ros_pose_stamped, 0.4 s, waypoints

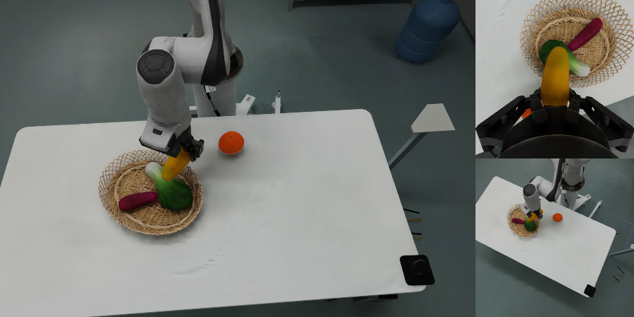R 456 -189 129, 1 0 -100, -62 -78 -1, 54. Camera 905 -168 887, -45 14 -88, 28 96 1
pose: {position: {x: 0.4561, y: -0.1889, z: 0.1288}, orientation: {x: -0.944, y: 0.330, z: -0.002, w: 0.003}}
gripper: {position: 0.0541}

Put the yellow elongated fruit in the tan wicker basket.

pose: {position: {x: 0.4476, y: -0.3234, z: 0.1172}, orientation: {x: -0.929, y: 0.370, z: -0.001, w: 0.003}}
gripper: {position: 0.0530}
